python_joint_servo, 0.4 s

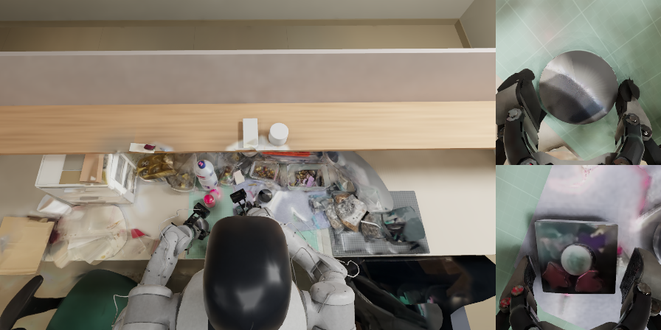R joints -63 -71 38 -97 -67 24 70, 384 -22 14, 38 21 -90, 48 -88 0, 99. L joints 99 -66 -76 -115 70 -16 -64, 312 192 13, 34 -26 -90, -60 -80 0, 80. Camera 66 -11 1343, 39 -1 -92, -2 -100 1
right.servo_j([-1.100, -1.240, 0.657, -1.701, -1.172, 0.419, 1.229])
right.gripper.move(0.099)
left.servo_j([1.722, -1.145, -1.324, -2.003, 1.230, -0.279, -1.123])
left.gripper.move(0.080)

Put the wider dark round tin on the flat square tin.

right.servo_j([-1.059, -1.214, 0.676, -1.823, -1.174, 0.434, 1.351])
right.gripper.move(0.100)
left.servo_j([1.720, -1.145, -1.333, -2.042, 1.213, -0.274, -1.166])
left.gripper.move(0.062)
